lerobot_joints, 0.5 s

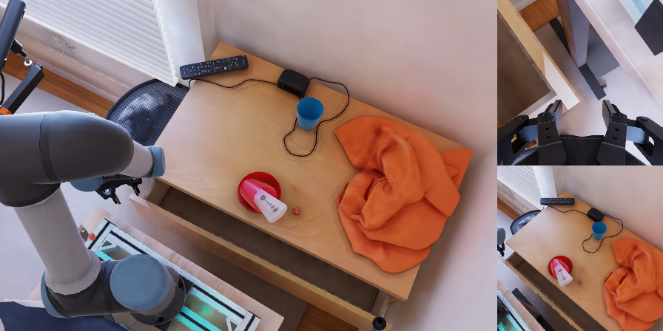R joints -148 -67 139 -143 -98 159, 204 245 -50, -20 -28 -94, -81 58 0, 49. Camera -46 -288 1323, 34 18 -93, 47 -89 0
{"j1.pos": -148.1, "j2.pos": -67.3, "j3.pos": 138.9, "j4.pos": -142.6, "j5.pos": -97.9, "j6.pos": 159.1, "grip.pos": 57}

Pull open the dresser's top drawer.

{"j1.pos": -153.0, "j2.pos": -70.5, "j3.pos": 146.6, "j4.pos": -155.2, "j5.pos": -91.4, "j6.pos": 173.3, "grip.pos": 57}
